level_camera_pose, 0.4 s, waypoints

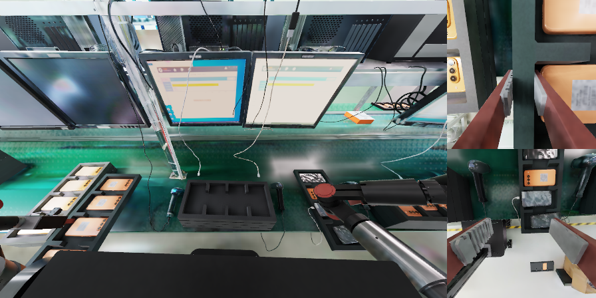R 531 479 212, 2 97 24, 100 -1 -4, 69. L -738 647 202, 1 94 33, 100 -1 -1, 19. Base. Head 0 41. Camera 789, 0 68 73, 100 1 0
R633620303502597524600499496069 L316662301501594533600499499019 B500500500 E500500

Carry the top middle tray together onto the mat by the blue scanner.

R633620303502597524600499496070 L316678318501595533600499499000
